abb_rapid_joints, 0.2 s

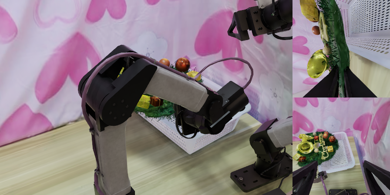R joints 23 45 89 -84 18 15, 154 -219 390, 80 0 -60, 0 -100 0, 90. L joints -82 89 54 -32 -65 25, 194 -51 175, 92 -3 -39, -39 2 -92, 7. Camera -502 380 752, 75 -36 -56, -44 -90 0
T_ROB_R: MoveAbsJ [23.0,44.5,89.3,-83.9,17.9,14.5], vmax, fine, tool0;
T_ROB_R: g_MoveTo 89.6;
T_ROB_L: MoveAbsJ [-82.0,89.0,53.5,-32.2,-65.4,24.7], vmax, fine, tool0;
T_ROB_L: g_MoveTo 7.0;

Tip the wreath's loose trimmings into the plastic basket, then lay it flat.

T_ROB_L: MoveAbsJ [-82.0,85.3,48.4,-59.5,-70.9,-6.2], vmax, fine, tool0;
T_ROB_L: g_MoveTo 0.0;
